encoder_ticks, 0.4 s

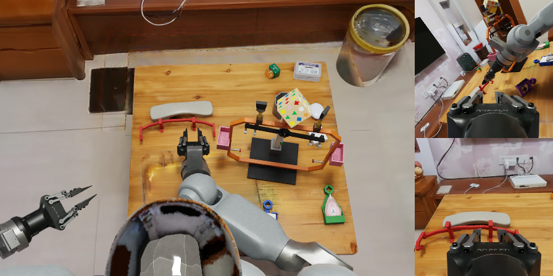R joints -50 77 -28 90 46 -16 53, 558 15 92, 86 6 -50, 5 -100 -4, 31. L joints 32 15 68 -116 -16 -43 -12, 307 261 243, 61 -73 -30, -76 -44 -47, 23. Camera -64 -32 1318, 44 0 -90, 0 -100 0
1478,2923,1731,3067,2567,1867,2653,31,2416,2221,2823,724,1864,1559,1909,23

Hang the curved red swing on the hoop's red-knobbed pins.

1494,2917,1714,3051,2572,1873,2653,32,2416,2221,2823,724,1864,1559,1909,24
